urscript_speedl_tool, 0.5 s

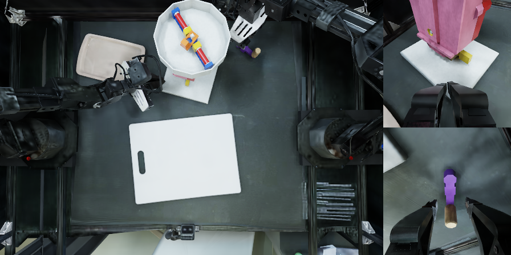R 186 643 304, 11 99 -10, 65 1 76, 38. L -94 653 175, 73 58 37, 45 -1 -89, 0. Camera 701, 1 100 3, 100 -1 0

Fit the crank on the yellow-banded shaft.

speedl(in_tool([0.003, -0.001, 0.040, -0.02, -0.01, 0.00]), a=5) # right
rq_move(97) # right
speedl(in_tool([0.000, 0.000, 0.000, 0.00, 0.00, 0.00]), a=5) # left
rq_move(255) # left
